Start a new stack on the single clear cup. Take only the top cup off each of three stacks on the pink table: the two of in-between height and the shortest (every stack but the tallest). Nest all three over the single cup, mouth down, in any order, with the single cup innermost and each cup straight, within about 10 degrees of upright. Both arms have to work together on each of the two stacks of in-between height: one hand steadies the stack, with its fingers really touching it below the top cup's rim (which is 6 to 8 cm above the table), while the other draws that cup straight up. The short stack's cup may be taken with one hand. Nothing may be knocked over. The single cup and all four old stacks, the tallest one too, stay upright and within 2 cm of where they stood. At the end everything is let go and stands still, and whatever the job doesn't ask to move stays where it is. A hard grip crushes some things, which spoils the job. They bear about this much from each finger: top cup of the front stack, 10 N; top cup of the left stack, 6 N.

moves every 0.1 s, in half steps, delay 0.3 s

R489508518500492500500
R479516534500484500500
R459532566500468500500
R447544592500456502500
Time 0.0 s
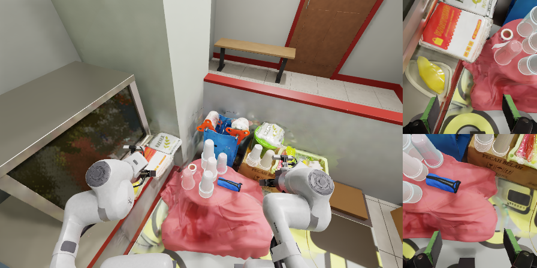C547 R584684347502589545600499498088e568638199 L435678355502586550600498498088e446638203

R432558619499444504500
R421568637497438505500
R418568651495434503500
R418566659496434501500
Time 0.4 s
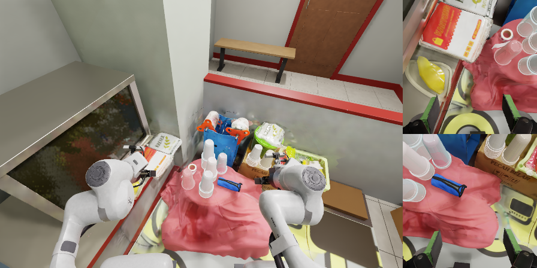C547 R578688354497588547599497513088e573632205 L435678355502586550600498498088e446638203

R421564664496434501500
R422564666496434499500
R424564667499434498500
R426562669501434496500
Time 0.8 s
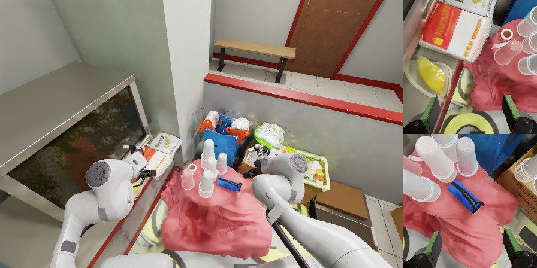C547 R565699372479588543589499545088e584619229 L435678355502586550600498498088e446638203

R426562669503434495500
R424562667501432494500
R429558656501436494500
R435556649502442492500
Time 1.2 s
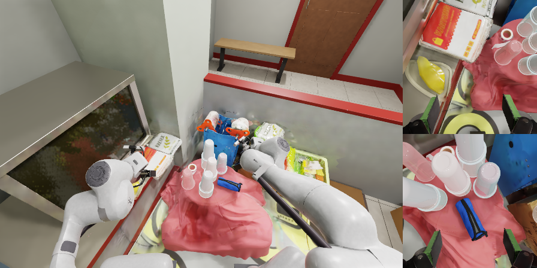C547 R552709393464587532568501573088e581613262 L435678355502586550600498498088e446638203

R449560623501454494500
R462562598501464496500
R478560565500476500500
R490552541500484502500
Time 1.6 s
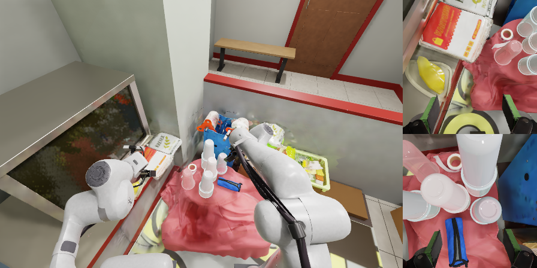C547 R541718412457588521542499591088e562617288 L435678355502586550600498498088e446638203

R494528523501490504500
R496506516501494506500
R495490511502496507500
R493484511502496507500
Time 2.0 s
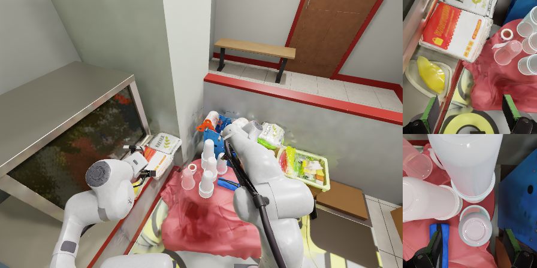C547 R538729421458590515531499595088e553625302 L435678355502586550600498498088e446638203

R494486509502496507500
R492488508500498508500
R497490505501498506500
R499494504
